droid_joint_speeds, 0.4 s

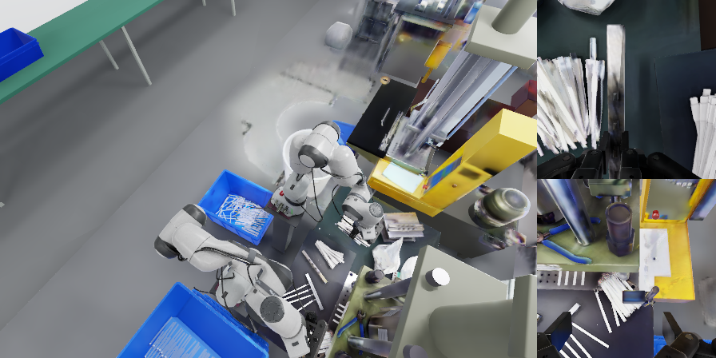R joints -3 -64 -7 -162 -3 126 -9, 348 -333 461, 48 0 -88, 2 -100 1, 88. L joints -2 -7 -1 -160 1 152 3, 376 260 163, -1 1 -100, -14 -99 -1, 14. Camera 191 -369 1555, -26 43 -87, 86 51 0

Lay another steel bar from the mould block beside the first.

[0.00, 0.00, 0.00, 0.00, 0.00, 0.00, 0.00, 0.00, -0.23, -0.08, -0.19, -0.10, -0.10, 0.02, -0.13, 1.00]
